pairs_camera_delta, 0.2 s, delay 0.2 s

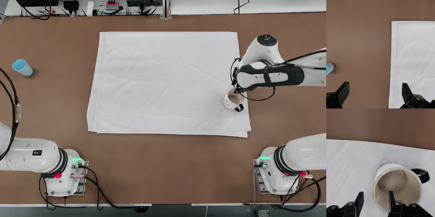R 381 -111 1032, 1 40 92, 10 91 -40, 47. L -496 -455 812, 1 31 95, 100 1 -2, 89. Camera 1035, -1 -36 -93

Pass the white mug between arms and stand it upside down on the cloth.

R: position x=+2 y=+8 z=+32 rotation rx=-0.8 ry=+0.4 rz=-1.0 grip=-1
